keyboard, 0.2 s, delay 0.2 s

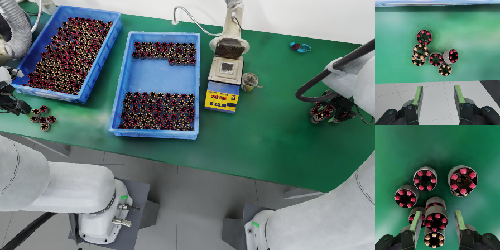R 601 791 400, 0 100 -4, 49 -3 -87, 55. L -645 707 363, 1 100 0, 98 -1 -18, 53. Camera 831, 0 91 40, 100 0 0

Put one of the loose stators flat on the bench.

R> a1 r1 s2 L> x1
